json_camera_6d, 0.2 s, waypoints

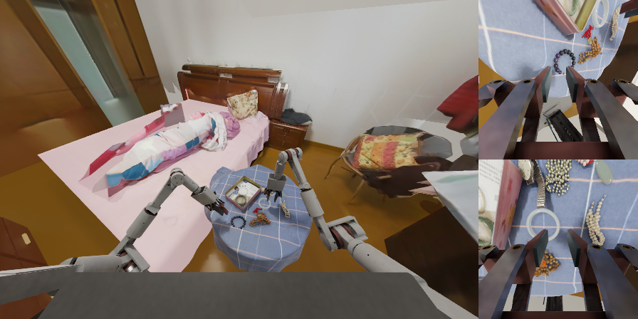R 187 229 776, 0 76 65, 98 13 -16, 31. L -81 274 696, 55 69 47, 81 -33 -48, 23. Base. Camera 752, -1 -76 -65
{"right": {"position": [0.187, 0.229, 0.776], "rotation": [0.210, -0.632, 0.746, 0.978, 0.135, -0.161], "gripper": 0.031}, "left": {"position": [-0.081, 0.274, 0.696], "rotation": [0.173, -0.643, 0.746, 0.814, -0.333, -0.476], "gripper": 0.023}, "base": [0.000, 0.000, 0.000]}

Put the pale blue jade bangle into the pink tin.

{"right": {"position": [0.186, 0.228, 0.782], "rotation": [0.208, -0.643, 0.737, 0.978, 0.140, -0.154], "gripper": 0.032}, "left": {"position": [-0.081, 0.274, 0.697], "rotation": [0.172, -0.643, 0.746, 0.814, -0.334, -0.476], "gripper": 0.023}, "base": [0.000, 0.000, 0.000]}
